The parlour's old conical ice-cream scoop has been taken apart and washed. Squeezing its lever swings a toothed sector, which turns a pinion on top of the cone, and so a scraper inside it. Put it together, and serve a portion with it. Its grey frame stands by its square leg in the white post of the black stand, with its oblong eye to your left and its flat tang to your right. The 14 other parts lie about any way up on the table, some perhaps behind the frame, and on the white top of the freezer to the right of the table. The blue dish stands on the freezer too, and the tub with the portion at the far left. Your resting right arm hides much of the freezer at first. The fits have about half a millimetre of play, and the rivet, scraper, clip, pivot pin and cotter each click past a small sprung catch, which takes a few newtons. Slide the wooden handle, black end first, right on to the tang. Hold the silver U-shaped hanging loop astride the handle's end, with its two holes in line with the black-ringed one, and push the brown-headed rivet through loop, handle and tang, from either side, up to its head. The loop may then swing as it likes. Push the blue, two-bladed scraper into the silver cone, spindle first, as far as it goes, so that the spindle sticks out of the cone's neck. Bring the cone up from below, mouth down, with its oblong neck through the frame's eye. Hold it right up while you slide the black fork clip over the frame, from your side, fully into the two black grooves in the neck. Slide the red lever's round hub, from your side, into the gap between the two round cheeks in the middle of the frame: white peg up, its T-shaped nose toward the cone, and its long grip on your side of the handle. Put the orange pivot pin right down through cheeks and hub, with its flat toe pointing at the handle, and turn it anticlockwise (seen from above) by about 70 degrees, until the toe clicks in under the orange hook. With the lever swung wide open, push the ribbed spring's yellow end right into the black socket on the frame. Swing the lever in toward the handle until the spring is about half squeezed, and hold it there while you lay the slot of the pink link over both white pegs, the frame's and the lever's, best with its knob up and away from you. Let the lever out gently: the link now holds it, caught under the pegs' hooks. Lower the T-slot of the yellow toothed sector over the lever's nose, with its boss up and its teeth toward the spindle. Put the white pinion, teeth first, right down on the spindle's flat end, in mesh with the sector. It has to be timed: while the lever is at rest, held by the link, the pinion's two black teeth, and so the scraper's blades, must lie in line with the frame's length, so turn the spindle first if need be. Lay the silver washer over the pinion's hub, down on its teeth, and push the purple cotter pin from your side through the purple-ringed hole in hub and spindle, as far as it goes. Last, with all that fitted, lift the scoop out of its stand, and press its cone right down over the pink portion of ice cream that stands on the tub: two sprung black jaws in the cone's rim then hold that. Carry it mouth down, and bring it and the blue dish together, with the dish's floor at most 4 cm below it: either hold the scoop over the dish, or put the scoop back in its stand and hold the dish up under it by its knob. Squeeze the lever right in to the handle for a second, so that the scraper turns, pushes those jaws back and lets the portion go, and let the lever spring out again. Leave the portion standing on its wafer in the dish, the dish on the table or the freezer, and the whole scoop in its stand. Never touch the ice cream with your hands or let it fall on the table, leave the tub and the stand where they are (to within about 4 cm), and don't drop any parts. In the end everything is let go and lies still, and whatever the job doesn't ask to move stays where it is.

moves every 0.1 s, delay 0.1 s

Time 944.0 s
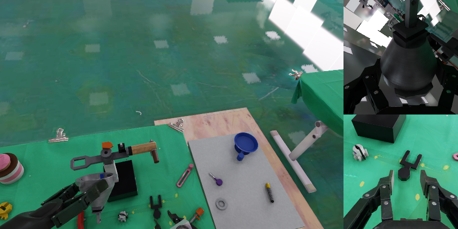C550 R505681298455551574585500552043e574597183 L466626304567514573441570541080e388563211

L493508500488494487490
L493510500488494486490
L493512499488494486490
L494510500489494486490
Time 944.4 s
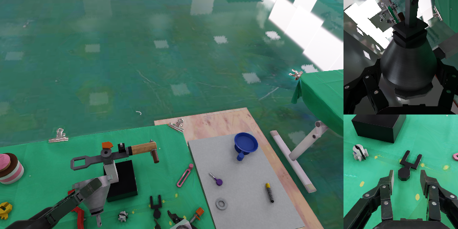C550 R505681298455551574585500552043e574597183 L463630304563515576454586522080e390566210

L493511501489493486490
L493512501489493486490
L493512501489493486490
L492511502490493486490
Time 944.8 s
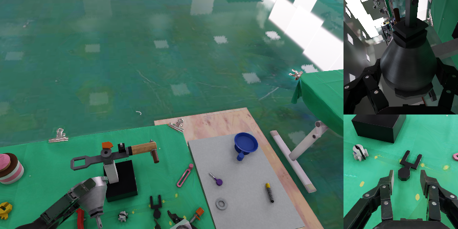C550 R505681298455551574585500552043e574597183 L459636304559516579471596502080e392570208

L493512502490493486490
L493513502490493486490
L493514502490493485490
L493515502490493485490
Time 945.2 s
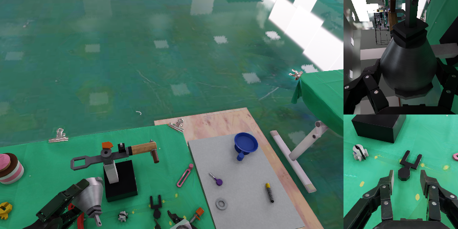C550 R505681298455551574585500552043e574597183 L456641304554517582489598486080e394574207

L494516502490493486490
L494515502490493486490
L493516503490493486490
L493517503490493486490
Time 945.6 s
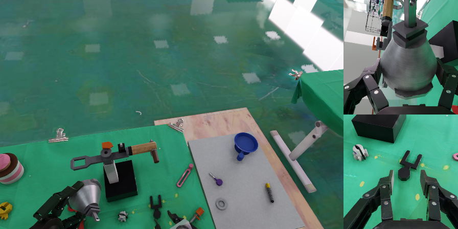C550 R505681298455551574585500552043e574597183 L453649305549520585516594469080e399579205

L494516504490492486490
L495516504490492486490
L495515505490492485490
L495516506490493485490
